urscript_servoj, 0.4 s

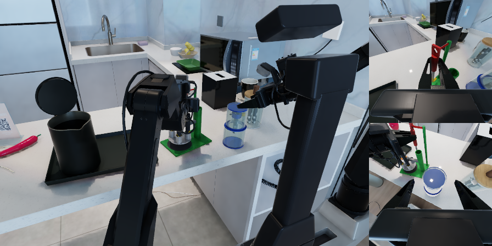R joints 26 85 -38 -20 -2 0, 335 -167 191, 79 38 -49, 43 -90 0, 96. L joints -35 127 -68 -55 4 0, 488 1 169, 85 -52 -13, -52 -85 1, 16. Camera -278 333 533, 80 -34 -49, -39 -92 0
servoj([0.4498, 1.4757, -0.6671, -0.3426, -0.0341, -0.0086]) # right
rq_move(13) # right
servoj([-0.6158, 2.2252, -1.1875, -0.9594, 0.0691, 0.0031]) # left
rq_move(215) # left

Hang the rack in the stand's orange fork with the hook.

rq_move(10) # right
servoj([-0.6329, 2.2419, -1.2408, -0.9008, 0.0855, -0.0033]) # left
rq_move(255) # left
